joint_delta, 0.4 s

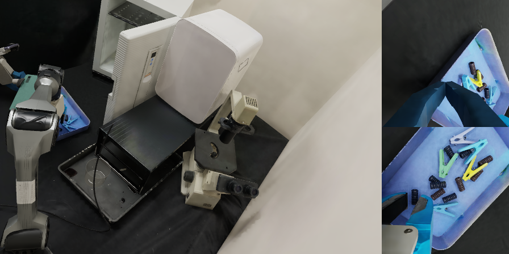R joints 50 115 -94 3 58 60, 323 66 32, 15 16 -98, 82 53 21, 22. L joints 29 87 -48 -43 55 146, 329 276 47, 46 -37 -81, 53 -61 58, 0. Camera -109 -565 900, 71 23 -67, 57 -75 35

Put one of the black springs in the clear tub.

R498508545500448504499 L494497503509491492500
